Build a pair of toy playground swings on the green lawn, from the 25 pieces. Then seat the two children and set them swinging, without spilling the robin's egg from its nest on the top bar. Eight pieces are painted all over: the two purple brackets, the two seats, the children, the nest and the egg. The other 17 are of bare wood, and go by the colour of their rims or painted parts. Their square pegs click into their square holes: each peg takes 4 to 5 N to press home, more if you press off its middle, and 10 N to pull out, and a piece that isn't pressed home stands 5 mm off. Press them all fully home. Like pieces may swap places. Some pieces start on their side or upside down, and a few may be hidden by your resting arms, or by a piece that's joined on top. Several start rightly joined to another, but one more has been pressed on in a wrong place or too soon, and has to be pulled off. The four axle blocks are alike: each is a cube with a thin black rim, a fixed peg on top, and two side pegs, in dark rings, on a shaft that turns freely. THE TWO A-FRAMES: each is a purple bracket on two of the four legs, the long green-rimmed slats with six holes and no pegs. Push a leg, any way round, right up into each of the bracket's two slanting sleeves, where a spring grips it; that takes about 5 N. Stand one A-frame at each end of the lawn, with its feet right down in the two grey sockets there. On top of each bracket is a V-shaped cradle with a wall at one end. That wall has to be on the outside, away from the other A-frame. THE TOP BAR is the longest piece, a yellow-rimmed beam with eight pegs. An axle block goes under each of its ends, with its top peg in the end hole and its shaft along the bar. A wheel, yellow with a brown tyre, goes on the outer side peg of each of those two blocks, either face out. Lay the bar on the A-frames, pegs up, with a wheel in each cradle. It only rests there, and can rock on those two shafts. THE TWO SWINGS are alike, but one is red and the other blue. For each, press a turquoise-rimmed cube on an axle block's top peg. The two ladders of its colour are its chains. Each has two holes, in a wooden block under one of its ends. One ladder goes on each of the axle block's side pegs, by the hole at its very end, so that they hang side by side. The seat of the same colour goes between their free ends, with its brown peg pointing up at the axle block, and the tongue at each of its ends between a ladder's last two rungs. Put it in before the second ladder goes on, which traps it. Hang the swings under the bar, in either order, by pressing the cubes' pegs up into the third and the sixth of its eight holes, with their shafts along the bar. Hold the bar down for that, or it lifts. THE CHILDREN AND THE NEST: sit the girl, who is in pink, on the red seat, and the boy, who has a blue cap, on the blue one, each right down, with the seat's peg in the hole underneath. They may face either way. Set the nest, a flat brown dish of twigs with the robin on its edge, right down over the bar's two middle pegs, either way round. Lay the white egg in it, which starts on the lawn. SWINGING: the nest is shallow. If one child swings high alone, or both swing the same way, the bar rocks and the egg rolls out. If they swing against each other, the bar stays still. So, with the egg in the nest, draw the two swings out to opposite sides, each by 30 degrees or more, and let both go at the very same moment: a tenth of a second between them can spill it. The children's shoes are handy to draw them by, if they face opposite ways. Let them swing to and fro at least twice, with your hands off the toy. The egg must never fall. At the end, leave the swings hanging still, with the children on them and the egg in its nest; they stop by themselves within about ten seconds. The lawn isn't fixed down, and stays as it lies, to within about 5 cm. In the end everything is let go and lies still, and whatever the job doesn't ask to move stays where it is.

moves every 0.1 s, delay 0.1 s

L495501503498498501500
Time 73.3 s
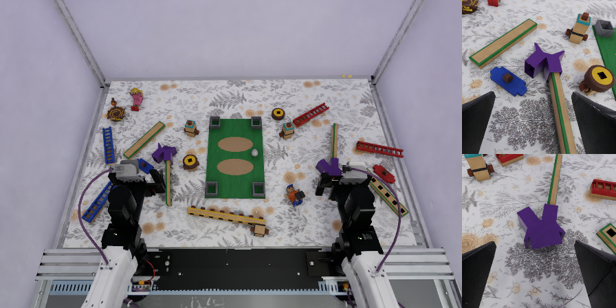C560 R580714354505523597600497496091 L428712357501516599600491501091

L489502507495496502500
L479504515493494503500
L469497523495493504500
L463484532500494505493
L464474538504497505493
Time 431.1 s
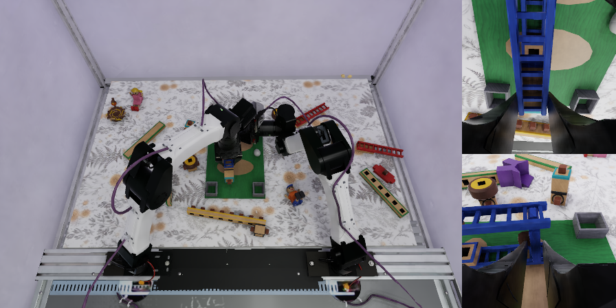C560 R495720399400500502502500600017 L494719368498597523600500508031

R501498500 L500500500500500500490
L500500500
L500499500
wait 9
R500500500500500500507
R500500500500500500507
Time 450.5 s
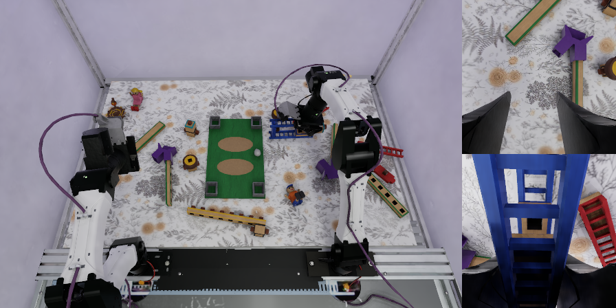C560 R568726404478597498488499599032 L417696359491565576599501511053

R507501500499476503490
R502502498499480503490
R499501497500483503490
R497500498500486503490
R497501497500491502490
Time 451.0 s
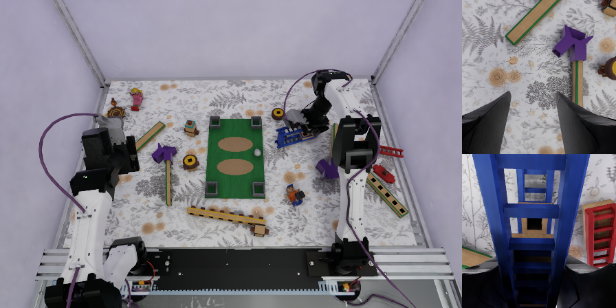C560 R571731405477597492465500594032 L417696359491565576599501511053

R497502497500495502490
R497503496500497502490
R497503496
R497503496
R497504496
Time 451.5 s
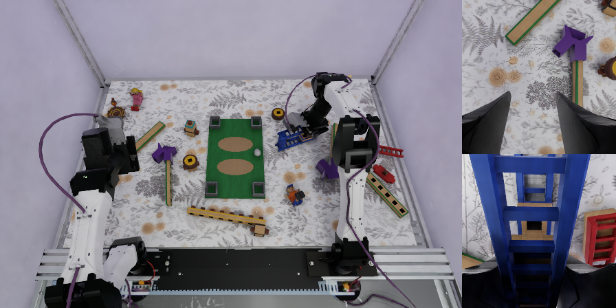C560 R570734405477597492461499592032 L417696359491565576599501511053

R497503495
R497502494
R497502493
R497502493
R497502493
R497502493
R497502493
R497502493
R497502493
R497502493
R497502493
R497502493
R497502493
R497502493
R497502493
R497502493
R497502493
R497502493
R497502493
R496499493498499501514
R494497493498498501513
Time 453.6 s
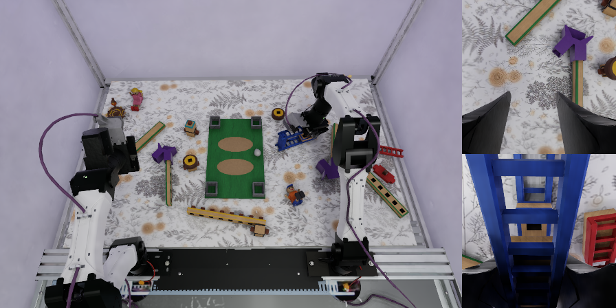C560 R571734405477597492461498592032 L417696359491565576599501511053

R494497493498498501513
R494496493
R493489493
R492482492
R490469491
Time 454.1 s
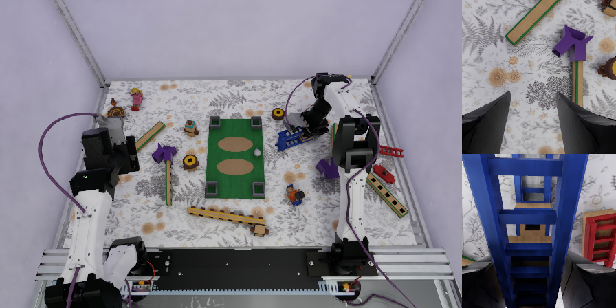C560 R570734405477597492461498592044 L417696359491565576599501511053

R489456491
R488448490
R486446486
R483447497502500501500
R481448510508500502500
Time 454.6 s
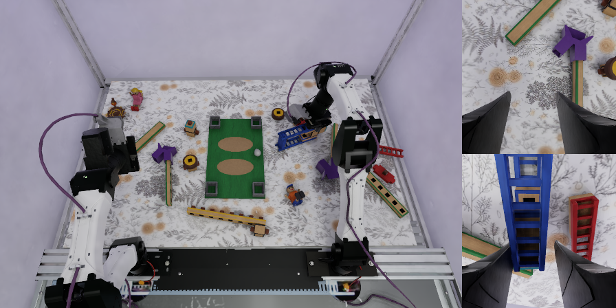C560 R569719407476597496460494591044 L417696359491565576599501511053

R486454510509505500500
R493464500505510498500
R500477487499517496500
R504481483496522493500
R506484483496525492500
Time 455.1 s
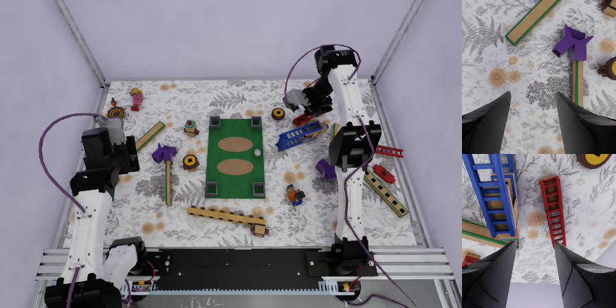C560 R569708412479598507469487594044 L417696359491565576599501511053

R506482484498527491500
R506482490502528492500
R506481496505528492500
R506480500507529493500
R505476506511529493500
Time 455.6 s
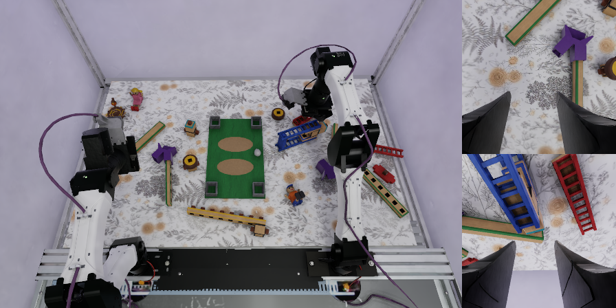C560 R573709409492599507498493600044 L417696359491565576599501511053

R503476507513529494500
R502477509514529494500
R501478508514529495500
R500476509515529496500
R501477508516529496500
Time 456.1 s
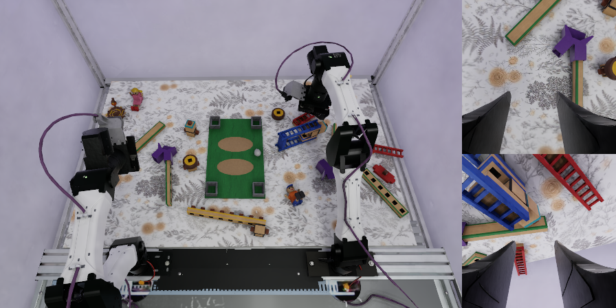C560 R576709412504599516528483595044 L417696359491565576599501511053

R500479508516529497500
R500479508517528497500
R499476510519528497500
R498475511519528498500
R498474511520529498500
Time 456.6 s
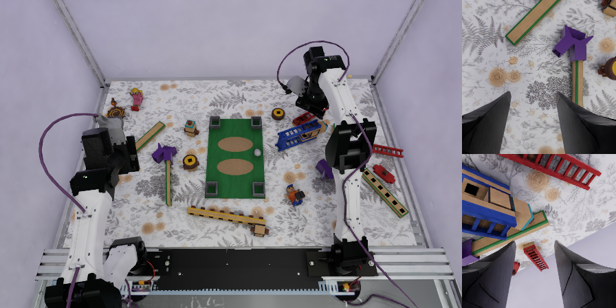C560 R578711414516596523554472580044 L417696359491565576599501511053

R497475512521529499500
R497477512521528499500
R497479511521528500500
R497478511522528500500
R496477512523528500505
